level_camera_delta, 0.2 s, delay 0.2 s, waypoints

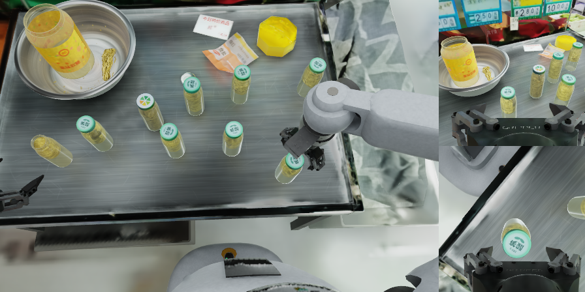R 209 835 273, 0 100 1, -67 -1 74, 88. L -425 671 197, 28 57 77, 93 2 -36, 102. Camera 1015, 0 94 34, 100 0 0

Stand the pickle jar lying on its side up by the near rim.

R501544496498500500492
